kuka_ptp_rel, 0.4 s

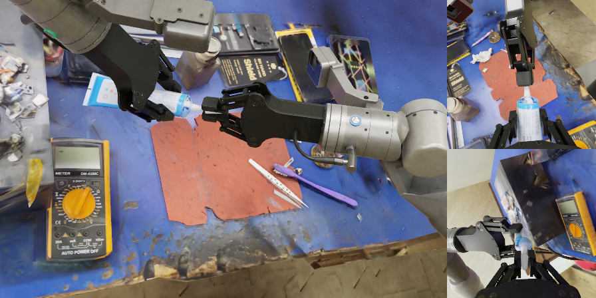R joints 8 30 -19 -114 147 29 -53, 399 -9 228, 33 84 -42, -34 -31 -89, 10. L joints -68 42 75 -82 -34 8 -72, 417 38 213, -20 -73 -65, -94 33 -8, 32. Camera 153 201 708, 34 -39 -85, -15 -92 36

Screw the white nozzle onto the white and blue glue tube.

R: PTP_REL {A1 -0.86, A2 -1.87, A3 1.63, A4 -0.21, A5 -0.29, A6 0.79, A7 -1.83}
R: GRIP(0.0)
L: PTP_REL {A1 0.05, A2 0.04, A3 0.00, A4 -0.45, A5 -0.03, A6 0.32, A7 0.27}
L: GRIP(0.0)
